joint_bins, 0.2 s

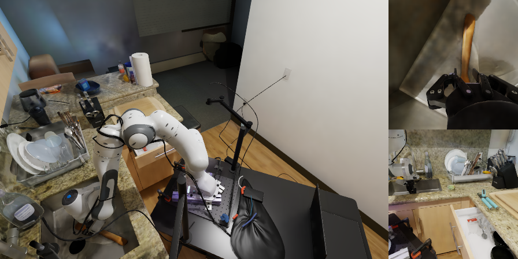R joints 32 37 14 -117 -18 151 54, 396 419 62, -1 -2 -100, -5 100 -2, 51. Camera -231 586 1134, 28 -69 -67, -93 -37 0

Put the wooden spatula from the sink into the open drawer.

132 136 124 132 125 133 132 151
